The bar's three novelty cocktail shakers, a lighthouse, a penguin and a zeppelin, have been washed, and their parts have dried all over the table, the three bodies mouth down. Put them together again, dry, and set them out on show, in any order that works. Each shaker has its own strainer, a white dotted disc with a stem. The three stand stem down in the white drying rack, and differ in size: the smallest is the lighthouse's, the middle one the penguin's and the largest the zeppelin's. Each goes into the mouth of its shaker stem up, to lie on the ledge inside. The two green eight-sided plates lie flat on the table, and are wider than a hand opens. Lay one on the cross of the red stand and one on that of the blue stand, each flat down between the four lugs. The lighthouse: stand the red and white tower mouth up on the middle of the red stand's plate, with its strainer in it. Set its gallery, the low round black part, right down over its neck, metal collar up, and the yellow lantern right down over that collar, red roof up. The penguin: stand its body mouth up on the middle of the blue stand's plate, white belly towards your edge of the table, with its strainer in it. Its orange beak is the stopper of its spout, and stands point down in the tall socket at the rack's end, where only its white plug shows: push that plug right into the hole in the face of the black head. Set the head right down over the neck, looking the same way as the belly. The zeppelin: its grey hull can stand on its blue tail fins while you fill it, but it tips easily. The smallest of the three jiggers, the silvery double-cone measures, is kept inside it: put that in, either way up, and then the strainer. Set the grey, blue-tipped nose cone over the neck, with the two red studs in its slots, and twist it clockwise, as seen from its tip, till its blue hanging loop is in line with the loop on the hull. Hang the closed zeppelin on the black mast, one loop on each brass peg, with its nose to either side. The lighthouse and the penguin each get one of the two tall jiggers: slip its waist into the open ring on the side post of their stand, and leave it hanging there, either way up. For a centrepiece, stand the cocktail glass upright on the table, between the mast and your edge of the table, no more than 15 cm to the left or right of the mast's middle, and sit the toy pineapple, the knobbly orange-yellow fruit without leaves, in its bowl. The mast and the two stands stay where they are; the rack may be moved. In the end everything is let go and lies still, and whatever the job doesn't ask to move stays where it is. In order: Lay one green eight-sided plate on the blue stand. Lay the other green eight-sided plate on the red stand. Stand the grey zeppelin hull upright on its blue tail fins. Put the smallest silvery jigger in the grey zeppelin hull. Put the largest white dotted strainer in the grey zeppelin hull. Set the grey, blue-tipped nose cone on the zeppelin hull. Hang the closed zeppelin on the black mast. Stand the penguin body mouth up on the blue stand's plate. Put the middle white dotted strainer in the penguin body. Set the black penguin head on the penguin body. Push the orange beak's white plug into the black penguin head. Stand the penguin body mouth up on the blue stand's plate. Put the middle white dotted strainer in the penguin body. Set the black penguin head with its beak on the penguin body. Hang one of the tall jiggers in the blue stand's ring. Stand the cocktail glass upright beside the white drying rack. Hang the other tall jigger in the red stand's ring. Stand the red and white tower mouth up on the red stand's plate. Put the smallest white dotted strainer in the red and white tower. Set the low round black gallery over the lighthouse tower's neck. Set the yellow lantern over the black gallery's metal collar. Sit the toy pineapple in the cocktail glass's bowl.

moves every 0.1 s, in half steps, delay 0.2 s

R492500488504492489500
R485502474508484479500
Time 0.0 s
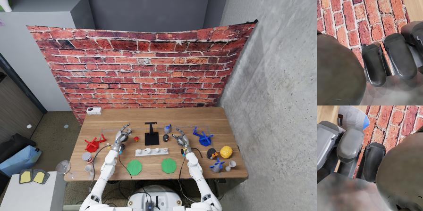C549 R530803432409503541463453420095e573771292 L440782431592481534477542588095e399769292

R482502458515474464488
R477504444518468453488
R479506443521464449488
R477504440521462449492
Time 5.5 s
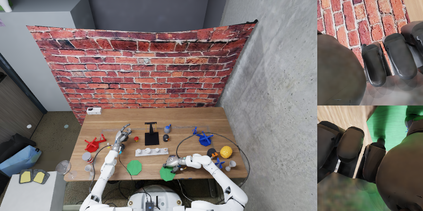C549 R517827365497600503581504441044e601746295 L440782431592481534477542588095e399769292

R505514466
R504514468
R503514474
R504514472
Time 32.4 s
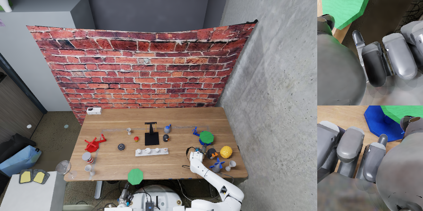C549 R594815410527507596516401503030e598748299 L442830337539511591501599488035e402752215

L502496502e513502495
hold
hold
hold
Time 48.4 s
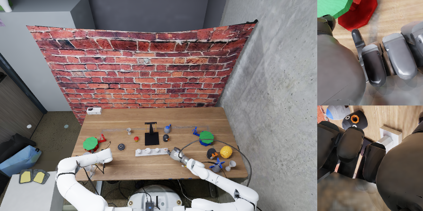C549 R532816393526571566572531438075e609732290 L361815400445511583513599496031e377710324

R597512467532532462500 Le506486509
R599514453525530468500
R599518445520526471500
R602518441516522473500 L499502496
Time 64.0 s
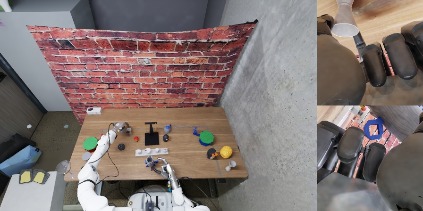C549 R493809367408517534465499406076e567776256 L428815453534594509476500597036e395743326

L496490497
L498480498
L500470500
L500468502
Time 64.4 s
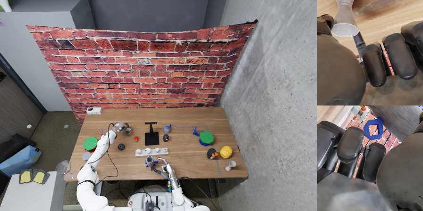C549 R493809367408517534465499406076e567776256 L428814452533594509476500597036e394742325

L502468502
L502480500
L502490502
hold
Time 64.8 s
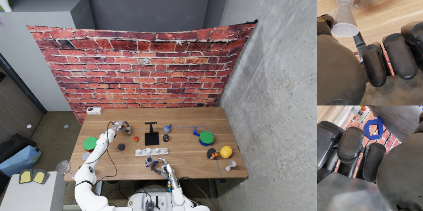C549 R493809367408517534465499406076e567776256 L428809452533594509476500597036e391741324

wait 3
L514484491498504500490
L527472479498508500490
L543452460498512498490
L553444441498514498490
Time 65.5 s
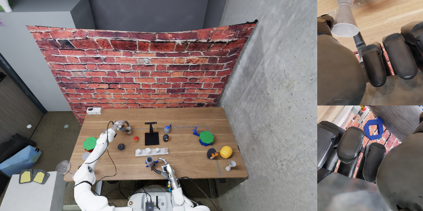C549 R493809367408517534465499406076e567776256 L430806450534594507478501598036e389740322

L565444430498516498490
L573448423498518500490
L574458417498516500490
L574462415500514500490
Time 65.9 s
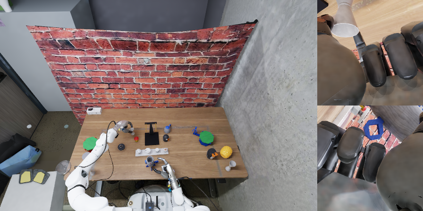C549 R493809367408517534465499406076e567776256 L442795437535594502488503599036e381738316

L573466411500514502490
L572466408500514502490
L568464408502514500490
L566464407504514501490
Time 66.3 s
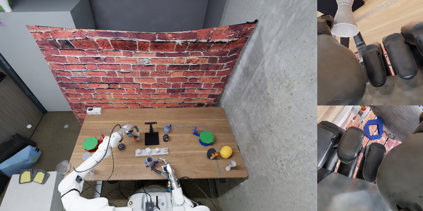C549 R493809367408517534465499406076e567776256 L456788421534594498497503600036e375736309

L562464406504512501490
L562462405504512501490
L559464402504512501490
L557466399504512499490e488500471
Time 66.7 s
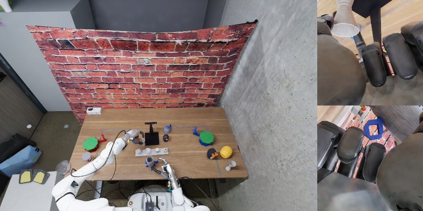C549 R493809367408517534465499406076e567776256 L468780402534594498505501600036e371734303

L548478395502512498490e487502465
L543488390502512500490
L526502411500508502490
L516510430498506500490
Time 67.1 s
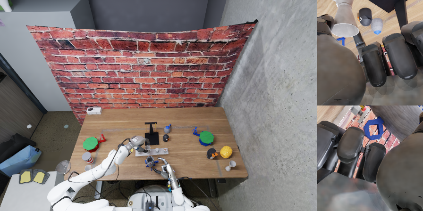C549 R493809367408517534465499406076e567776256 L478776382533594497513498599036e368733298

L505510464
L501506486
L500500500
hold
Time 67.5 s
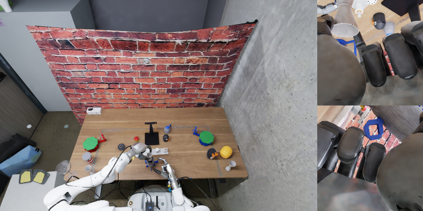C549 R493809367408517534465499406076e567776256 L480777374533594496516499599036e367732294

hold
L498508500
L498516500500498502490
L496524499
L498524498500498502490
L500522500
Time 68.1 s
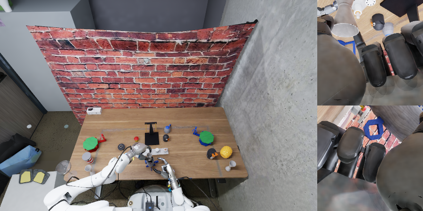C549 R493809367408517534465499406076e567776256 L479779374532594496515499599036e367732294

L502520498
L500518498e504518489
L500516498e504520489
L500522500
